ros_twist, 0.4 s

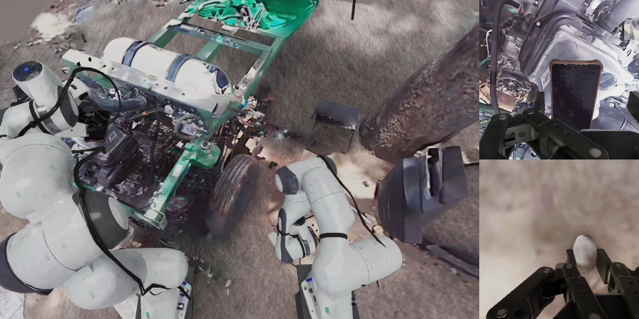R 238 -238 21, -9 -2 -100, 89 45 -9, 28. L 479 560 740, 27 7 -96, -6 100 6, 88. Camera -187 36 1528, 55 -2 -84, -3 -100 1

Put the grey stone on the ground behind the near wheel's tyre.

right_twist: {linear: {x: 0.050, y: 0.143, z: 0.079}, angular: {x: 0.06, y: -0.21, z: 0.21}}
right_gripper: {position: 0.000}
left_twist: {linear: {x: 0.000, y: 0.000, z: 0.000}, angular: {x: 0.00, y: 0.00, z: 0.00}}
left_gripper: {position: 0.088}
